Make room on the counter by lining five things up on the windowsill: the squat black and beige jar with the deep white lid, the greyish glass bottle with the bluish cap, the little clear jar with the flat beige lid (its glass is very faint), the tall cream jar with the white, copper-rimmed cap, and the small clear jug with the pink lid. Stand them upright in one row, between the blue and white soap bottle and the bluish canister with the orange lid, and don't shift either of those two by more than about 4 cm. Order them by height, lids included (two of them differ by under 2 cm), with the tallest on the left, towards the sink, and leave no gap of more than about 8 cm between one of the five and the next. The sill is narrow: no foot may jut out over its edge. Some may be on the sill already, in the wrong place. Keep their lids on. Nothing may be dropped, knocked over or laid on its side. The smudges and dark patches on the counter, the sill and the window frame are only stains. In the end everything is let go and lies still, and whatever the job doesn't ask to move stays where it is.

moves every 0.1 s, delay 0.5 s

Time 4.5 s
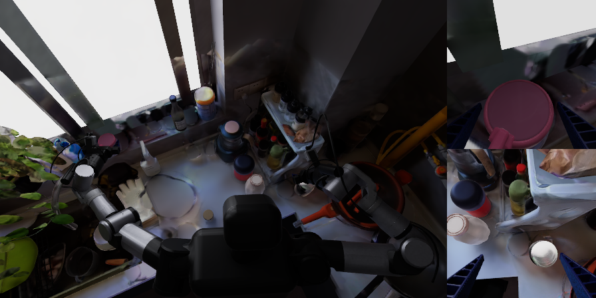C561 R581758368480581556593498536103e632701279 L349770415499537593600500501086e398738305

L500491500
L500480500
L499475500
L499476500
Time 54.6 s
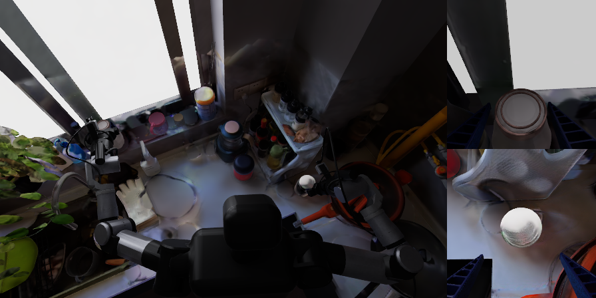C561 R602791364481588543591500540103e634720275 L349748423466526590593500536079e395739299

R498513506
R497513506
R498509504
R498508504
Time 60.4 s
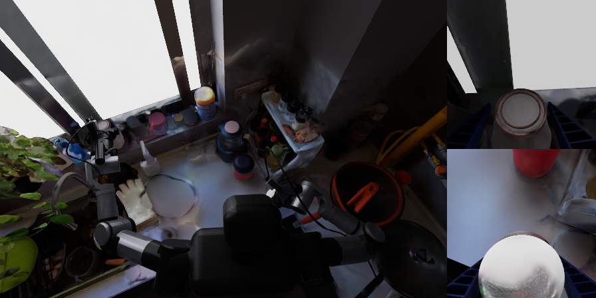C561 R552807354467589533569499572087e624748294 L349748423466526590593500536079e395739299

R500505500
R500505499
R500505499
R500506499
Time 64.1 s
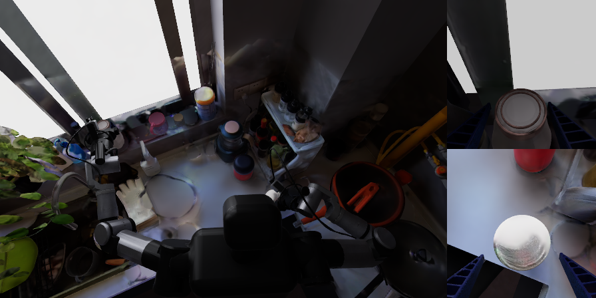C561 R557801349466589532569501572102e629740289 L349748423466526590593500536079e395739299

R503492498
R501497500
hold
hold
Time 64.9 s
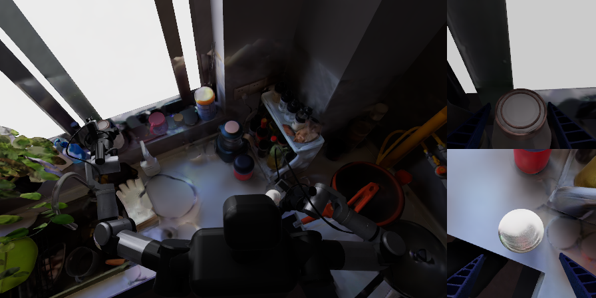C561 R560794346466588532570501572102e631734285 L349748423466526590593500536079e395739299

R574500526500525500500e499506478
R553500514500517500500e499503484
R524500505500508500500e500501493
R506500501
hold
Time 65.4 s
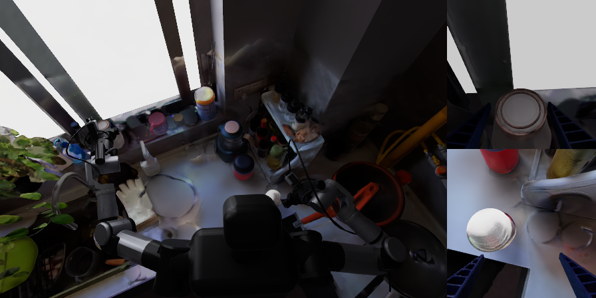C561 R579793357475588540585500553102e631736280 L349748423466526590593500536079e395739299

hold
hold
hold
L503497491
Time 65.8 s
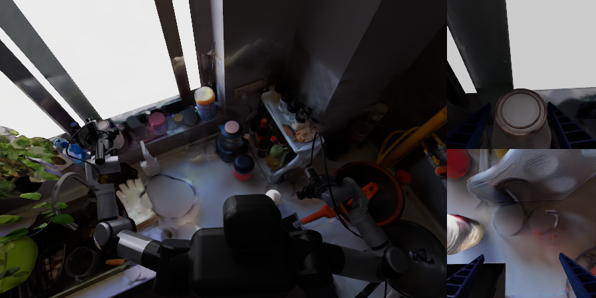C561 R592793360481588543592500540102e631737275 L349748423466526590593500536079e395739298

L507495483
L510491474
L513491470
L521496475500504501500
L530504482499508500500
L531507485498509500500
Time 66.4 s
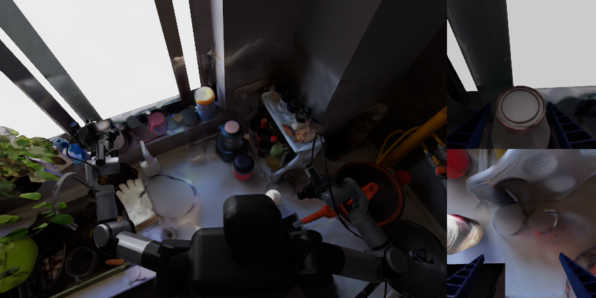C561 R592793361481588543592500540102e631737275 L351747420465526590593499536079e393740295

L531507487498508500500
L532508489499508500500
L533509489499508500500
L533511490498507500500
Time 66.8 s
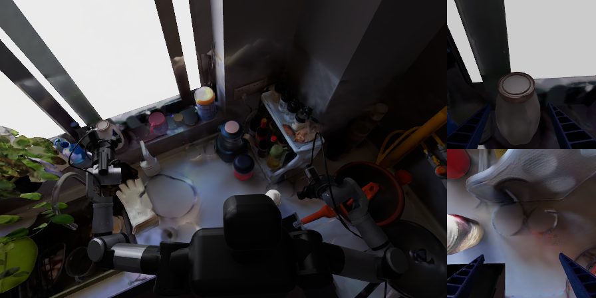C561 R592793361481588543592500540102e631737275 L361747409472527592596500529079e390741282

L534510490498507499500
L534510490498507499500
L533510490498508500500
L533511491499508500500
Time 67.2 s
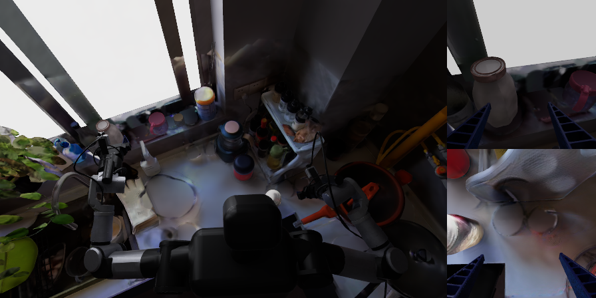C561 R592793361481588543592500540102e631737275 L374750404483529594598501518079e390742275

L532510491499507500500
L533510490498507500506
L534511490498508500506
L534512490498508499500
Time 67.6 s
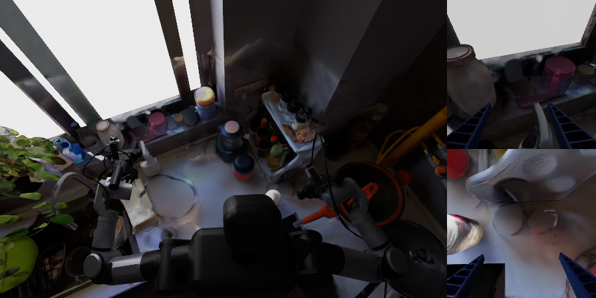C561 R592793361481588543592500540102e631737275 L387754401492532594600500508079e390743271

L534512490498508499500
L534511490498508500500
L534511490498508500500
L535511490497508500505
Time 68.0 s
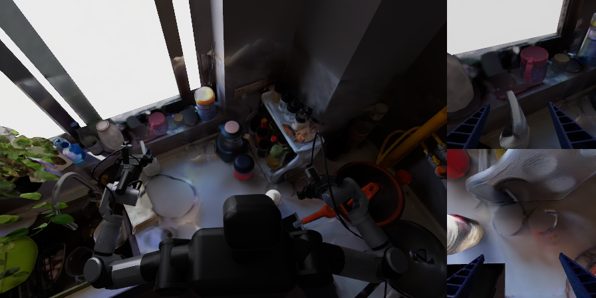C561 R592793361481588543592500540102e631737275 L400758397502534594600501498084e391744267

L535511489497508500505
L534511489498508500500e503506499
L534511489498508500500e503506499
L535511489498508500500
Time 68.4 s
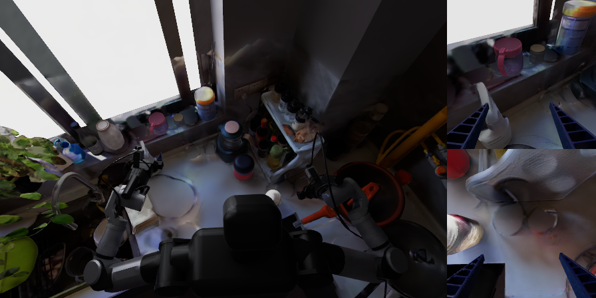C561 R592793361481588543592500540102e631737275 L414762393513537592599500486084e391745265

L535509489498509501500
L534509489498509501506
L534508489498509501506
L535509489498509500500
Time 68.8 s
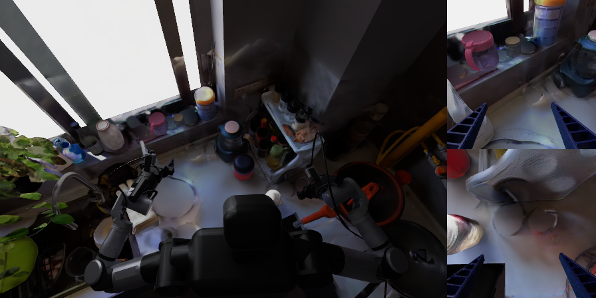C561 R592793361481588543592500540102e631737275 L427767388523540589597500475089e391746265

L535508489498509500500
L534508488498509501500
L534507488499509501500
L535508488499509501506
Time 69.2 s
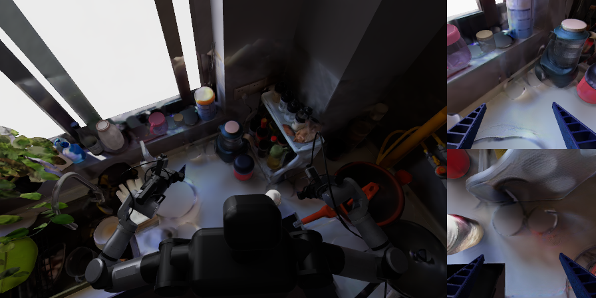C561 R592793361481588543592500540102e631737275 L441771383533543584593500463094e392747266

L535508487498509501506
L535507487498509501500
L534506488499509501500
L535506487499509500500
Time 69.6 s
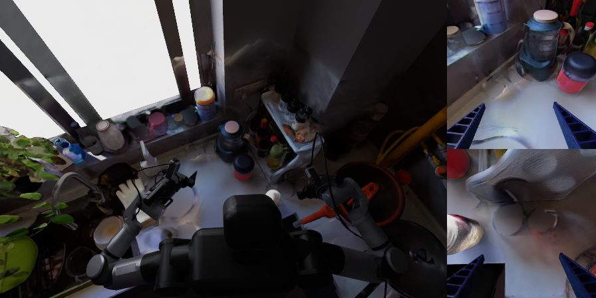C561 R592793361481588543592500540102e631737275 L455774378543546578588500452094e392747268

L534507487499509500500
L534507487499509501500
L534507487499509501500
L535506487499509501500
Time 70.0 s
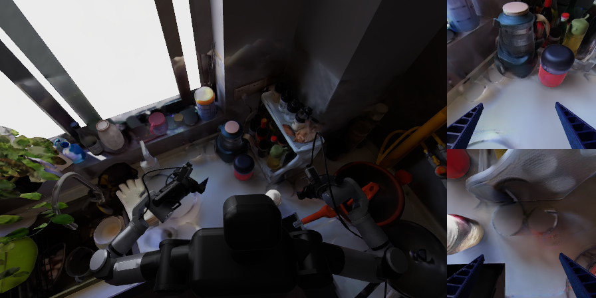C561 R592793361481588543592500540102e631737275 L469778373551549571581500441099e393750273

L535506487499509501500e513517516
L536506487500509501500
L534506488500508500500
L534506487499508501500
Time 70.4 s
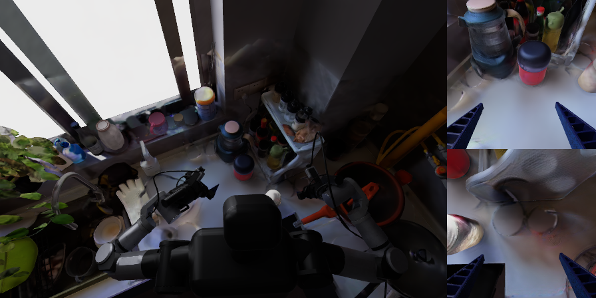C561 R592793361481588543592500540102e631737275 L482781367559551563573500431099e396754278

L534507487499508501500
L534506487499508501500
L534508487499508501500
L534507488499508501500
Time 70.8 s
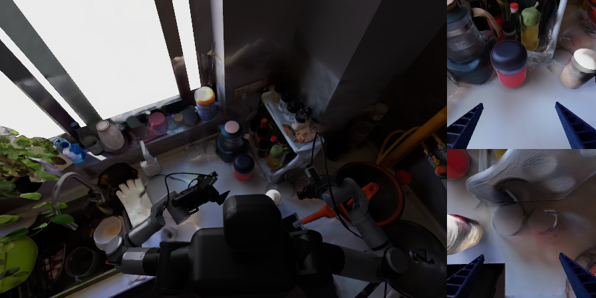C561 R592793361481588543592500540102e631737275 L496784362566552555564500423099e401760284

L533508488499508501500
L534507488500508501500
L533508488499507502500
L530507489499506502500
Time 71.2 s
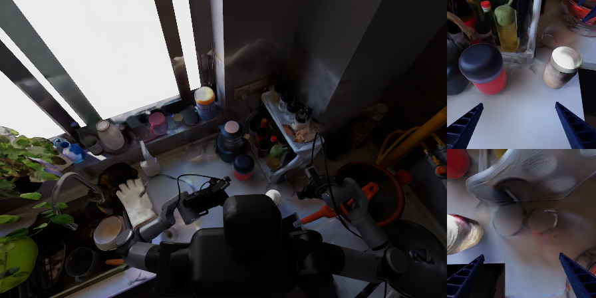C561 R592793361481588543592500540102e631737275 L510787356570554546555500416099e408765291

L520504493500504501500
L516504494500504501500
L516504495500503501500
L515503495500503501500
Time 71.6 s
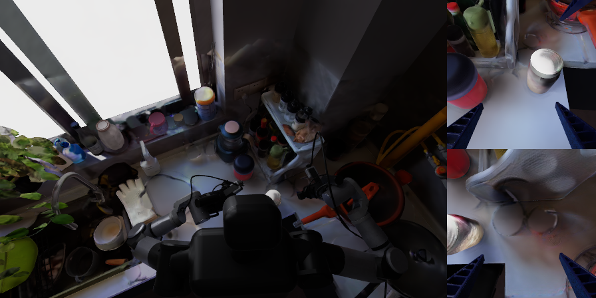C561 R592793361481588543592500540102e631737275 L523791351574556537546500411099e416769297

L512502496
L509502497500502500500
L507502497
L507501498500502500500
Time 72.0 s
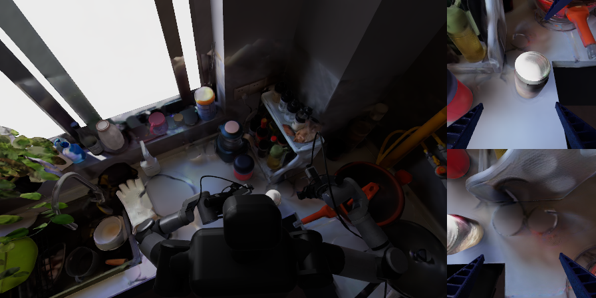C561 R592793361481588543592500540102e631737275 L531793347575558533540500408099e423772301

L508500498
L508501498500501501500
L507502497
L505500499
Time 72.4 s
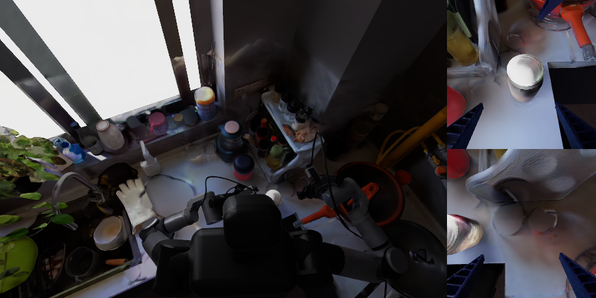C561 R592793361481588543592500540102e631737275 L534794346575558531538500408099e426773303

L502500500
hold
hold
hold
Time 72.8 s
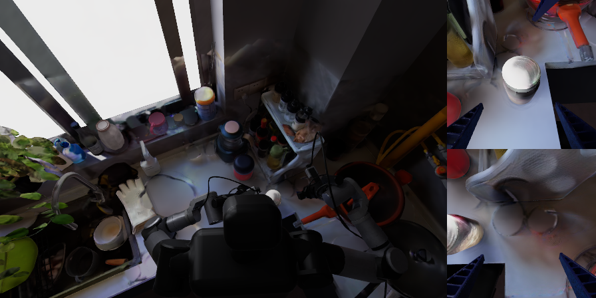C561 R592793361481588543592500540102e631737275 L537794345575559530537500407099e428773304

L509506503
L517513506
L523519508
L525522510
L526522510
L524521510
